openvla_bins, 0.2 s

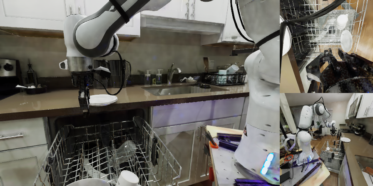R -215 79 546, -1 96 27, 28 27 -92, 26. Camera 245, 0 -97 -23

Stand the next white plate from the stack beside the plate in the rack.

127 105 156 156 129 137 75
